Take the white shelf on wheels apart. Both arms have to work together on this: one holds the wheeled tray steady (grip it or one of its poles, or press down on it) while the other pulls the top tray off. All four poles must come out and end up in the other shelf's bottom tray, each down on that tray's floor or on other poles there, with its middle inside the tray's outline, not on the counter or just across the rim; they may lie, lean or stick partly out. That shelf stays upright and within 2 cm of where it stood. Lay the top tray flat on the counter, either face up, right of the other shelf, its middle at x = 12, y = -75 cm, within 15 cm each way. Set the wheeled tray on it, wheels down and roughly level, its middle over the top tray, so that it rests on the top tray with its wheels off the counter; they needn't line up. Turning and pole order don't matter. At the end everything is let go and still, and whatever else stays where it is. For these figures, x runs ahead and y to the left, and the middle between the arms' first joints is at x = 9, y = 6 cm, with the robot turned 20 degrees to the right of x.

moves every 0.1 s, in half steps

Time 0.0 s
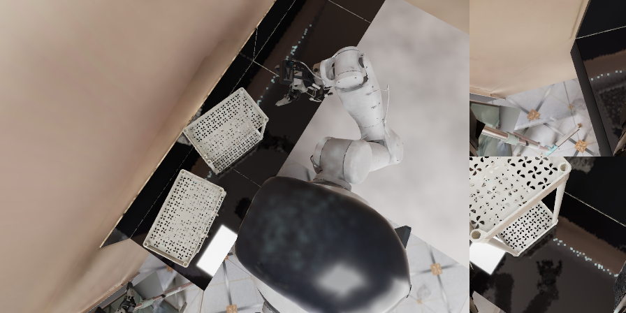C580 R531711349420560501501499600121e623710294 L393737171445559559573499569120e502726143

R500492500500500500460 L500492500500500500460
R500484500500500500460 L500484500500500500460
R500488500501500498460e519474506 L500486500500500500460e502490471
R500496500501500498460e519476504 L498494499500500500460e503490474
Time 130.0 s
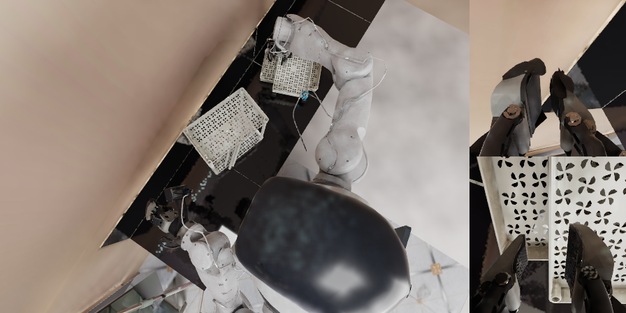C580 R547772414502599514598501481032e587676347 L430703248419535547550584522004e499729159

R505498503
R506498501
done
